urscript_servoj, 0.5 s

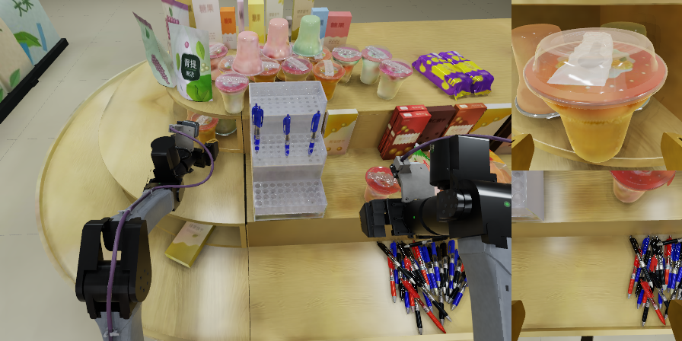R joints -12 76 99 -84 -5 -10, 270 -274 308, 48 -2 -88, -2 -100 2, 92. L joints -3 124 89 27 17 2, 631 149 209, 93 -34 -13, -34 -94 0, 80. Camera 2 0 777, 66 -2 -75, -4 -100 -1
servoj([-0.2124, 1.3298, 1.7199, -1.4665, -0.0809, -0.1785]) # right
rq_move(2) # right
servoj([-0.0462, 2.1710, 1.5620, 0.4783, 0.2977, 0.0372]) # left
rq_move(35) # left

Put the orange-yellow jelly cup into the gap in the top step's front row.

servoj([-0.2135, 1.3250, 1.7258, -1.4731, -0.0811, -0.1780]) # right
rq_move(0) # right
servoj([-0.0683, 2.3312, 1.7974, 0.3644, 0.2753, 0.0341]) # left
